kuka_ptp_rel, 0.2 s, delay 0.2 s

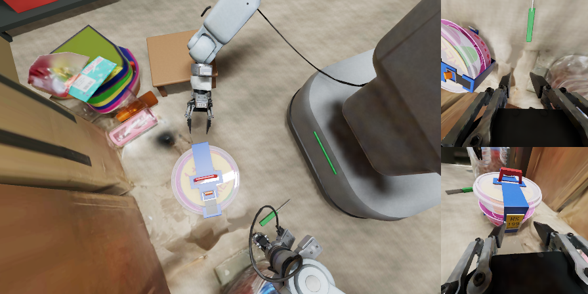R joints -52 34 -19 66 24 33 -36, 406 -262 147, 41 76 -51, 91 -34 23, 63. L joints 22 -34 49 -106 48 -14 56, 365 174 172, 15 -16 -98, -28 94 -19, 39. Camera 418 -16 937, -8 -19 -98, -92 39 0

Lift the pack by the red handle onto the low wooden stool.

R: PTP_REL {A1 -7.12, A2 -3.44, A3 3.08, A4 13.75, A5 5.67, A6 -10.83, A7 14.18}
R: GRIP(54.0)
L: GRIP(40.3)
